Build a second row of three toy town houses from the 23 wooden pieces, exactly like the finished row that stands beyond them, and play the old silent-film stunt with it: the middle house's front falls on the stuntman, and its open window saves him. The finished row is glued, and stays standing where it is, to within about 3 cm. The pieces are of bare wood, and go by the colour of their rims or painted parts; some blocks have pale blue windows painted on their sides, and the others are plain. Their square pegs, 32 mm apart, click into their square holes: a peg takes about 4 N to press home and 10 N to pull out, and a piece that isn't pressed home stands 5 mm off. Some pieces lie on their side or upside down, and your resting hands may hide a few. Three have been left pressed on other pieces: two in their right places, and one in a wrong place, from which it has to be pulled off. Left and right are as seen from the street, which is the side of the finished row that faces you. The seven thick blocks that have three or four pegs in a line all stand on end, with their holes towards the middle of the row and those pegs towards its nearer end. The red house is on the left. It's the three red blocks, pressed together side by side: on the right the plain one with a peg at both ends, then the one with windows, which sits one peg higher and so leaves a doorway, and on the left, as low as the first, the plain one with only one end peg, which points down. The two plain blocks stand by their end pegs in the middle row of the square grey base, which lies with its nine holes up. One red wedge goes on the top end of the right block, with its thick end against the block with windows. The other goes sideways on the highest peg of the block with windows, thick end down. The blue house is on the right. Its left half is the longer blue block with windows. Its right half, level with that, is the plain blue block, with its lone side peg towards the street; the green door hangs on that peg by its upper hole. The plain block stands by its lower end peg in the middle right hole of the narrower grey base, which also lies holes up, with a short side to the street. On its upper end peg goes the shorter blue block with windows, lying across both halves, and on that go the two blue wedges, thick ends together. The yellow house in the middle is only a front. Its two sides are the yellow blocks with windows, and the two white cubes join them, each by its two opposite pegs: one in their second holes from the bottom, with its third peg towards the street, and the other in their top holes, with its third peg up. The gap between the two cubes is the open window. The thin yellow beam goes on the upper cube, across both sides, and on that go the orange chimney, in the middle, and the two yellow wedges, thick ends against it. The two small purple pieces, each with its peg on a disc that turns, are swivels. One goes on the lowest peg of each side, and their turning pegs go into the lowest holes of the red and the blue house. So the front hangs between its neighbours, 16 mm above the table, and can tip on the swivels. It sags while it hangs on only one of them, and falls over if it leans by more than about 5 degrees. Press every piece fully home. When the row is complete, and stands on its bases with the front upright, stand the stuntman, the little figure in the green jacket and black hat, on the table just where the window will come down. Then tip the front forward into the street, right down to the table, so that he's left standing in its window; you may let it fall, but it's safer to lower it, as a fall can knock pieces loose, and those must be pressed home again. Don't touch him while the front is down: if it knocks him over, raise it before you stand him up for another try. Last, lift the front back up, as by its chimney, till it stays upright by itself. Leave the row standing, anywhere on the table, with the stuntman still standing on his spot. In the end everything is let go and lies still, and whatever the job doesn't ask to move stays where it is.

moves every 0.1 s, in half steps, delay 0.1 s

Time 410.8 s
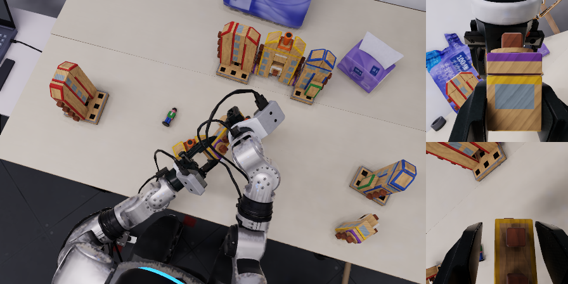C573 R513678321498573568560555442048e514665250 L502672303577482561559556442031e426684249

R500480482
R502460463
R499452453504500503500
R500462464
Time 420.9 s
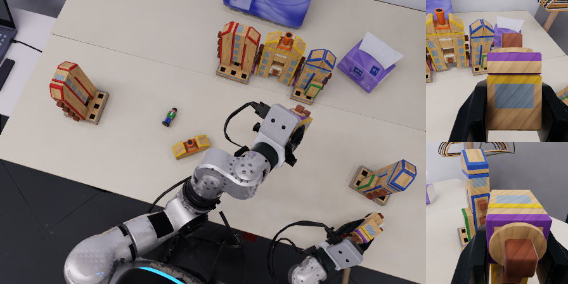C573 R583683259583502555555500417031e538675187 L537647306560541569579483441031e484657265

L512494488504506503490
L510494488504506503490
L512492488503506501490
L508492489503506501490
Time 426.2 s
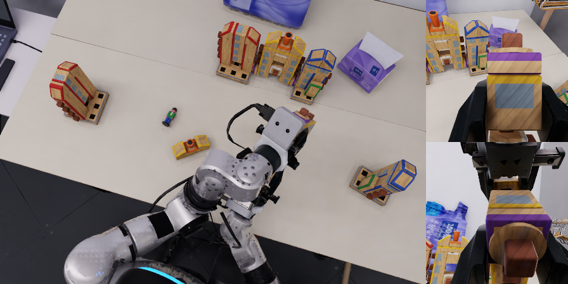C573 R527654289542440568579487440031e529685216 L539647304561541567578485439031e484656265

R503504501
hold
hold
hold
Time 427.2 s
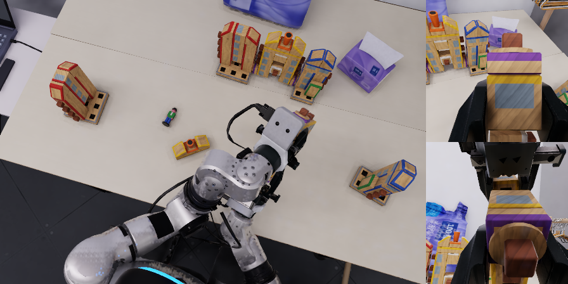C573 R528654290542440568579488440031e529684216 L539647304561541567578485439031e484656265

R505496506 L500502500
R504496505 L502502499
R506498504 L502504499
R506496504 L502506499
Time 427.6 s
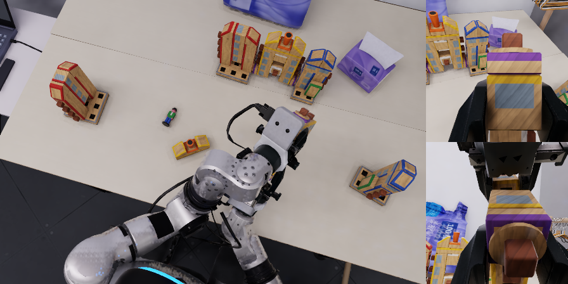C573 R528653291543441568579489440031e529684217 L539646304561541567578484439031e484656265

R504498503 L500508500
R504496503 L500508500
R503496501 L500508500
R503496501 L500508500
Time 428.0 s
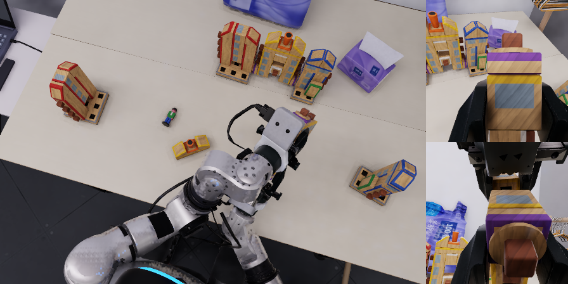C573 R529653291543441568579489440031e529684217 L539646304562540568578484439031e484656265

R503496501 L500508500
L498506501
L498506501
L498506501
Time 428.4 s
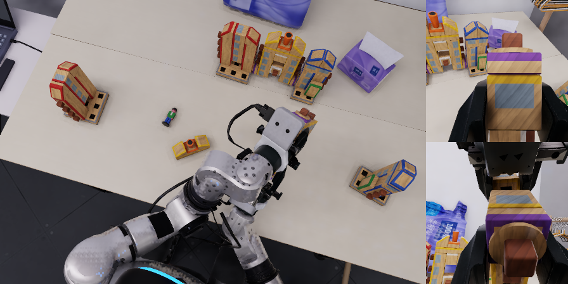C573 R529653291543441568579488440031e529684217 L539646304562540568578484439031e484656265

R498502496 L498504501
R495504494 L496500502
R493506490 L498500501
R493504486 L498500501
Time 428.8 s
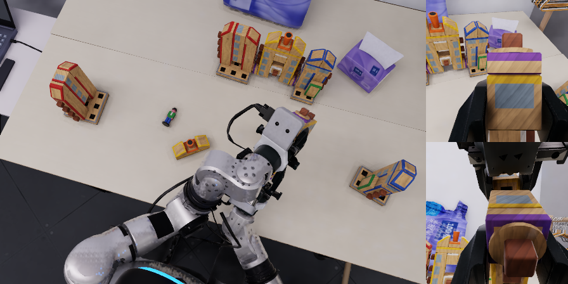C573 R529653291543441569580488440031e529684217 L539646304562541568578485439031e484656265

R495502489
R493502495
R497502499
R498502501
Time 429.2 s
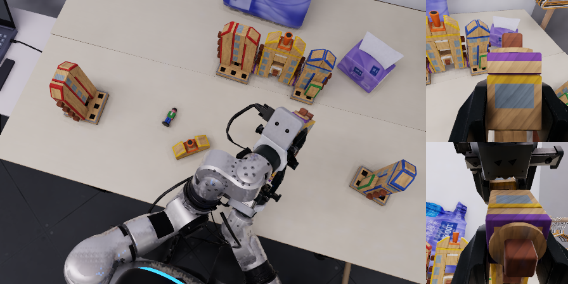C573 R528653290543441568579489440031e529684216 L538647304561541568578485439031e484656265

R498500501
R499500503
R502500504 L502500499
R502500504 L502502499
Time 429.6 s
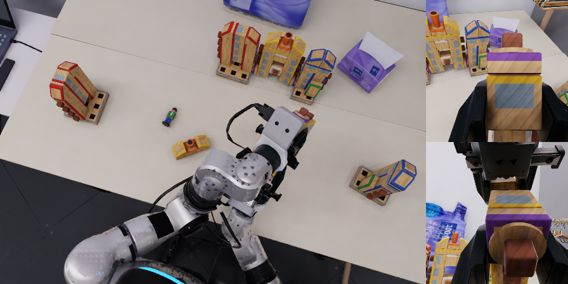C573 R529653290543440568579489440031e529684217 L538646304561541568578485439031e484656265

R502500504 L503506496
R504500503 L503508496
L502508499
L500508500
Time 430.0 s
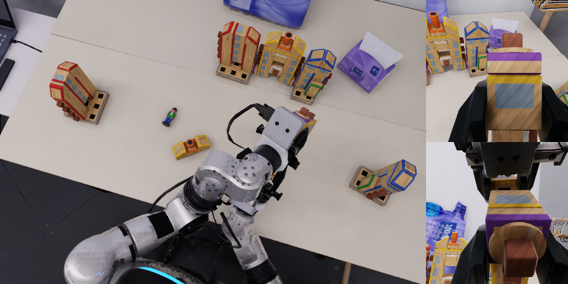C573 R529653291543441568579489440031e529684217 L539646304561540568578484439031e484656265

L500508500
L498510501
L498510501
L500508500
L499508498
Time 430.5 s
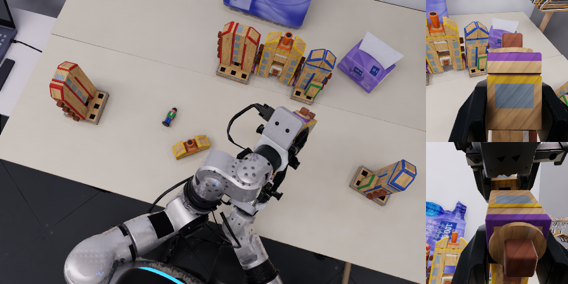C573 R529653291543441568579489440031e529684217 L539646304561540568578484439031e484656265

L499508498
R496502495 L500508500
R494506492 L500508500
R493508490 L499508498
R490508489 L498504501
R490506489
R493504490502496499490
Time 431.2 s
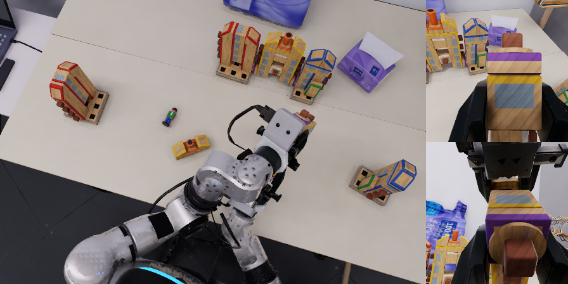C573 R529654290543441568579489440031e529684216 L539648304562542567577485438031e484656264

R496504491504490498490 L499496503
R496506493502492499490 L499496503
R496506495
R496506497
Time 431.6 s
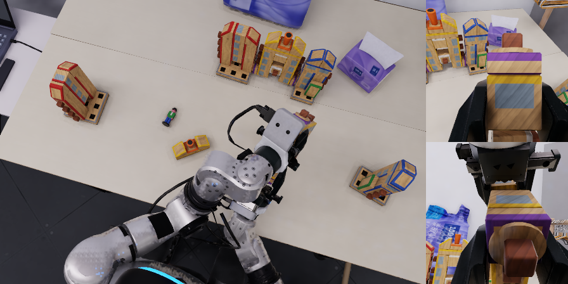C573 R528653289540439568581489442031e530684215 L539647304562541567577484439031e484656264

R496508497
R499508498
R497508499
R497506499
R499504498
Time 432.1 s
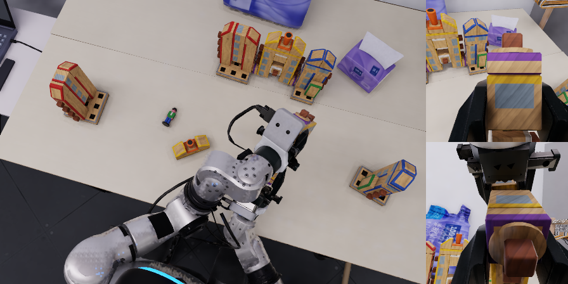C573 R528654289540439569581489443031e530684215 L539647304562541567577484439031e484656264

hold
hold
hold
hold
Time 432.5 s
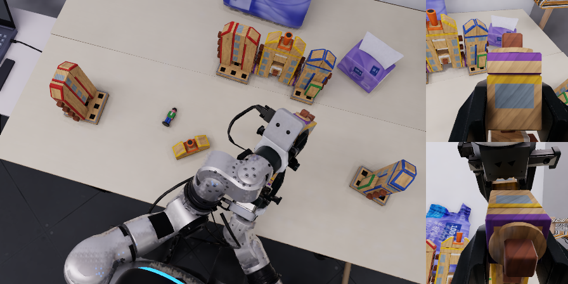C573 R528654289540440569582489443031e530684215 L539647304562541567577484439031e484656264

R502504504501504502490
R504508507503510505490
R505506506502510504490
R504500505
R504494503
